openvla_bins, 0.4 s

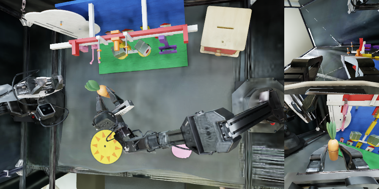R -144 -6 762, -49 -84 23, 80 -54 -28, 37. L -271 -45 619, 74 -12 -66, 63 -20 75, 40. Camera 875, -23 -5 -97

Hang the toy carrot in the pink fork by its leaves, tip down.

120 100 128 146 94 129 0 128 128 128 127 128 128 165
